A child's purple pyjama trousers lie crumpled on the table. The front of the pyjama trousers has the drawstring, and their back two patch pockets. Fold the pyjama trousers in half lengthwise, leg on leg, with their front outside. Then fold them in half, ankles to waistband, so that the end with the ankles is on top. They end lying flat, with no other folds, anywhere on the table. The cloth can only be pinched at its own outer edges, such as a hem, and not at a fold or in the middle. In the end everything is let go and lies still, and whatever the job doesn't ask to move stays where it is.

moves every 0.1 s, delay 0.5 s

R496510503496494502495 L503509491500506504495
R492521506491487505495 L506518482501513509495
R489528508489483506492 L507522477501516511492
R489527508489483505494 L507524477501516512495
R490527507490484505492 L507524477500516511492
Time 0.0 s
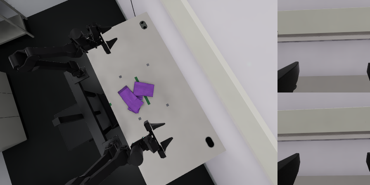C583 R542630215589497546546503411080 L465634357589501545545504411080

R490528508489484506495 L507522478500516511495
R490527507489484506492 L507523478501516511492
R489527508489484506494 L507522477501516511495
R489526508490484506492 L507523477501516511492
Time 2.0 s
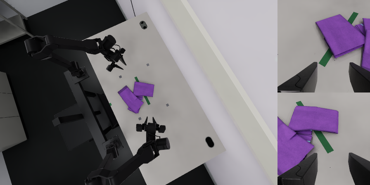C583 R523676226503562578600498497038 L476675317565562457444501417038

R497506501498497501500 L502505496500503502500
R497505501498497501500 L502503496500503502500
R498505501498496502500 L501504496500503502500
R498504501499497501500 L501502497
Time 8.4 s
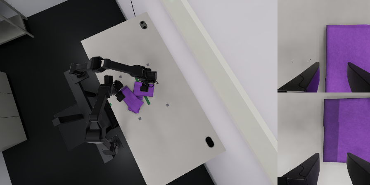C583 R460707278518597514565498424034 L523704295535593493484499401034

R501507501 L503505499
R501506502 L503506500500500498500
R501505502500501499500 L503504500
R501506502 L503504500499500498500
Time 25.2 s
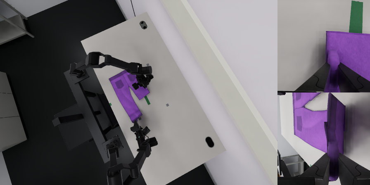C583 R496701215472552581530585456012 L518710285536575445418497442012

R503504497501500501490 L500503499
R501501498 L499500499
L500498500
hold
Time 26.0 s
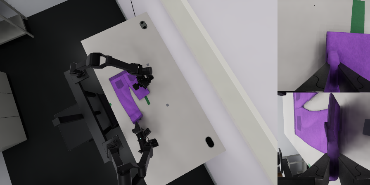C583 R497704212471549582528587459012 L519712284536575445418497442012

hold
hold
R500499500500500500521 L499501500500500501522
R500499500500500500521 L500500500500500500522
R500500500500500500517 L500499500500500500518
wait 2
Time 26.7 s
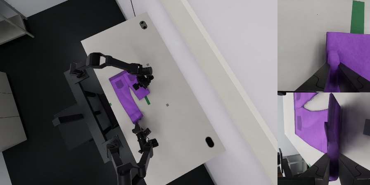C583 R498704212471549582528587459013 L519711284536575445418497442013

hold
hold
R506502492497500498500 L498486502
R511504484494500496500 L498471505502500501500
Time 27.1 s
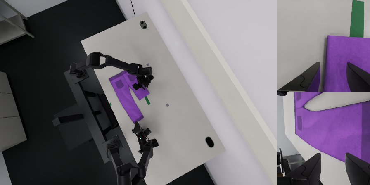C583 R498703212471549582528587459031 L518711284536576445418496442033

R510503486495500497500 L499473505
R511497485492500494500 L493488515507502504500
R514491481488500491500 L486500525512503508500
R514481481485500489500 L483501531514502510500
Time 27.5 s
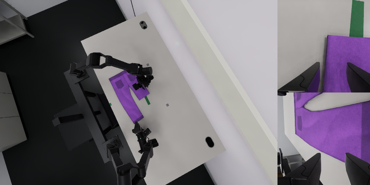C583 R498704212471550582528586458031 L518710284535576445419496442033

R511471485486500490500 L484502529514502509500
R507475490490500493500 L489501520510502506500
R494487508496494493500 L489501521510502506500
R482496524500488492500 L486502526512502508500
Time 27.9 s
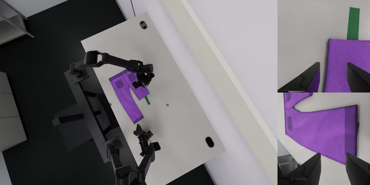C583 R503703204476562575536577448031 L516703290529582451417496444033

R485498521501490494500 L489502521509501506500
R486497520501490493500 L489501521510502506500
R482497524501487491500 L487502524512502507500
R484498521500489494500 L489501520509502506500
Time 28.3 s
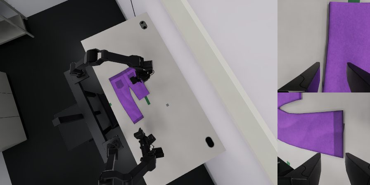C583 R505694201481574565545565439031 L511703299520591464416497446033

R485498520500490494500 L488502522510502507500
R482497525501488492500 L487501525512502507500
R484498520501490494500 L489500521510501506500
R486498520501490493500 L493502510504501504500
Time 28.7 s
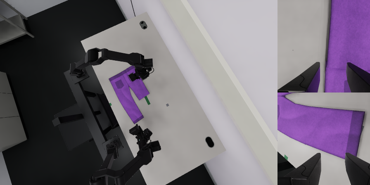C583 R498693211478575562562560449031 L506703308510597478415497448033

R482498524501487492500 L501499501
R485498521501489493500
R485499520500490494500
R481500525500488492500
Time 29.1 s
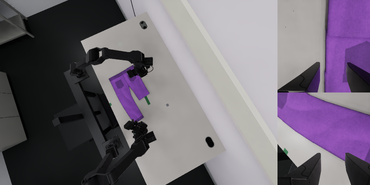C583 R492692220476577560574554460031 L501703317501600491413496450033

R484500521501490493500
R485500521501490494500
R481502525500488493500
R483502523500490494500
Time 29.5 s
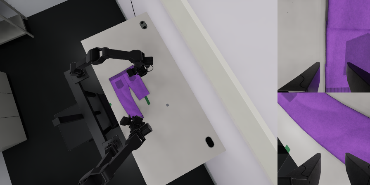C583 R486692227475579556583547472031 L501703317501600492413497450033

R485503523501490493500
R482504526501488493500
R482503524501489493500
R483504524501490493500
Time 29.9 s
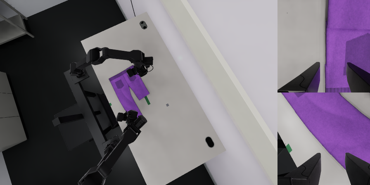C583 R479693237474581553591538487031 L501703317501600492413496450033

R481507526501489493500
R482506525501489494500
R483506525501490494500
R481507528501489493500
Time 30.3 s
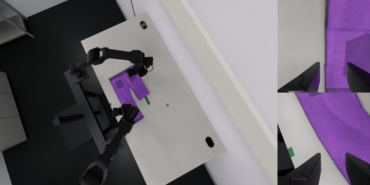C583 R472694247474583550595530501031 L501703317501600492413496451033

R480508527501489493500
R481508526501489493500
R482508526501489493500
R482508525500489493500
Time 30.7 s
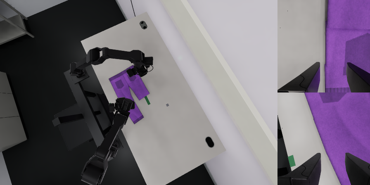C583 R465697256474585547597522515031 L501703317501600492413496450033

R489505515500493496500
R491504511500495497500
R491504512500495497500
R490503514501495496500
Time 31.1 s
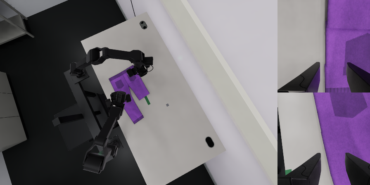C583 R457701267475587543595512530031 L501703317501600492413496450033

R493504510500496497500
R494502508500496498500
R495502507500497498500
R496502506
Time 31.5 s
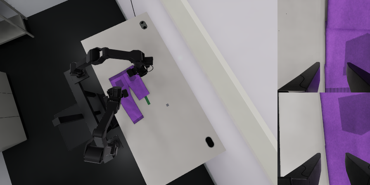C583 R453703273476588541592507539031 L501703317501600492413496450033

R496502505501498499500
R496501504500497499500
R497501505500497498500
R497501503
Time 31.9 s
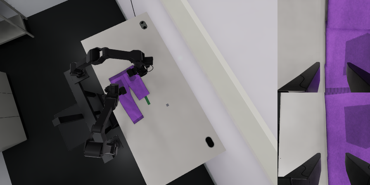C583 R451704277477589540590503544031 L501703317501600492413496450033

R498500501
hold
hold
hold
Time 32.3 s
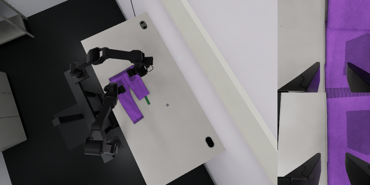C583 R449705278477589540589502546031 L501703317501600492413496450033

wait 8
R499509505 L501512498500499500500
R497517509 L501523497
R496519510 L500527498500498500500
R496515508 L500522499
R498512506 L500516500
R498511503 L501513499
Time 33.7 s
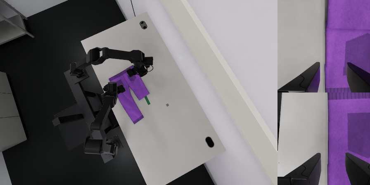C583 R449705279478589540588501547031 L501704317501600492413497451033

R499510503 L500511499
R499509502 L499511500
R500506502 L500508500500499501500
R499505501 L500507500
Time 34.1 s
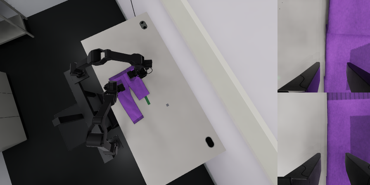C583 R448712283478589540588501547031 L501713316501600491414497449033

R499506501 L500506501
R500507500 L499507500
R500507499 L499507500
R500504499 L499505500
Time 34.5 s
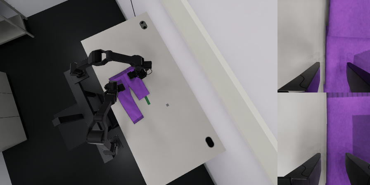C583 R447715283478589540588501547031 L501717316501600491414496449033

R500502499500500500496 L499502501500500500494
L499502500500500500494
L500502500500500500495
L500502502
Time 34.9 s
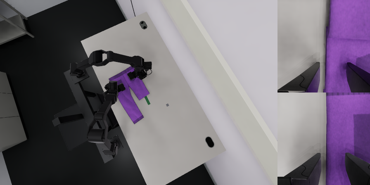C583 R447717284478589540588501547031 L501719316501600491414496449033

L500502502
L499503502
R499499500500500501472 L500502500500499500472
R500501499500500500472 L500502501500499500472
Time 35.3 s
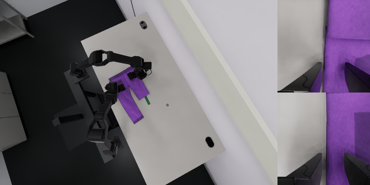C583 R447718283478589540588501547028 L501719316501600491414496449028

R499501500500500500484 L500502500500500500482
R500500500500500500489 L498502500500500501488
R500500500500500500489 L498502500500500501488
R501499501500500500489 L500501500500500500488
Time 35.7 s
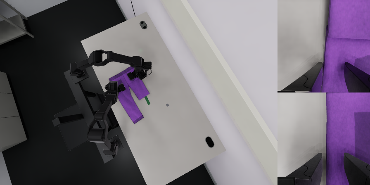C583 R447718283478589540588501547016 L502718316502600491414497448019

hold
hold
hold
hold
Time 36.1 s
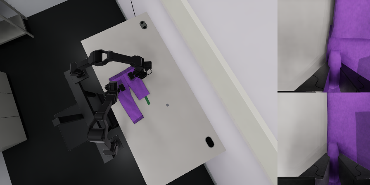C583 R447718283478589540588501547012 L502718317503600491415498448012

R501477494502499496490 L501478496499500495490
R503454488504499493490 L503455493498499490490
R503443483505498491490 L505442490497499486490
R504444482505498491490 L509438490497499484490
R508447478504496488490 L507443486497497485490
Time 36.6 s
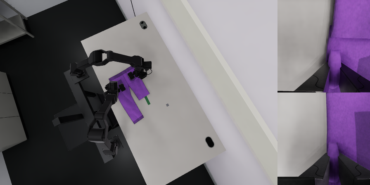C583 R447718283478589540588501547012 L502718317503600492415498448012

R510449474503494485490 L508445484498495485490
R513452469501493482490 L509446479498493485490
R513453466501492481490 L509448478498492485490
R514455465501492481490 L509449477497491484490
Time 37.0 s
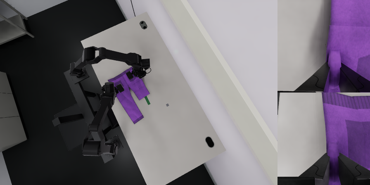C583 R449695277488588545586487549012 L503698312519597488416510447012

R513454465501491481490 L509449477497491484490
R513455465500491481490 L509450477498492485490
R514454466501492481490 L508449477498492485490
R514458466500491482490 L508451478498491485490
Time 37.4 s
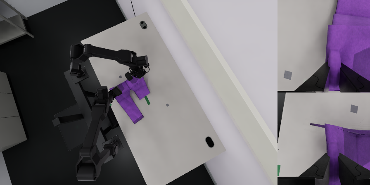C583 R453678267502588547577469556012 L506681305536593489423522440012

R514460467500490482490 L508454478497491486490
R514465467498489482490 L508460478496492488490
R515468468497489483490 L507462477495493489490
R515470468497489483490 L506463478495493490490
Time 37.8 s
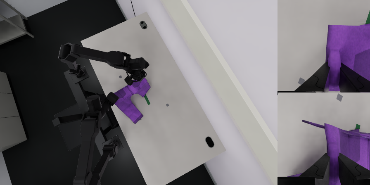C583 R459659253518585550558450564012 L510663296554584492436535431012

R514471468497489483490 L506465478495492490490
R514471469497489483490 L507465478495492490490
R514471469497489483490 L506465479495492490490
R514470468497489483490 L506465478495492490490
